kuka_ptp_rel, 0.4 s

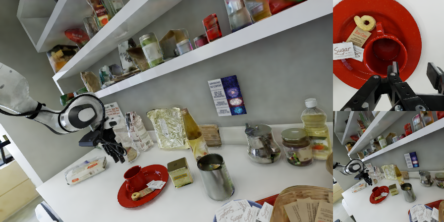R joints -2 22 14 -120 -8 140 12, 571 117 155, -1 1 -100, -7 100 1, 45. Camera 283 -613 477, 67 70 -25, 60 -71 -37

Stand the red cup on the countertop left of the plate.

PTP_REL {A1 -0.11, A2 -0.19, A3 0.15, A4 -0.26, A5 -0.02, A6 0.04, A7 0.09}
GRIP(43.7)
